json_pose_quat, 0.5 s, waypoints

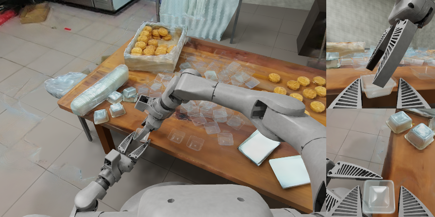R 550 142 45, 14 48 -87, 96 -28 0, 76. L 530 144 19, 84 -54 -3, -54 -84 0, 73. Camera -58 38 848, 68 0 -73, -2 -100 -2
{"right": {"position": [0.550, 0.142, 0.045], "rotation": [0.156, -0.772, -0.581, -0.205], "gripper": 0.076}, "left": {"position": [0.530, 0.144, 0.019], "rotation": [0.195, 0.690, -0.201, 0.667], "gripper": 0.073}}

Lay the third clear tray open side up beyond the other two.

{"right": {"position": [0.548, 0.143, 0.043], "rotation": [0.157, -0.771, -0.582, -0.204], "gripper": 0.075}, "left": {"position": [0.530, 0.144, 0.020], "rotation": [0.195, 0.690, -0.202, 0.667], "gripper": 0.067}}
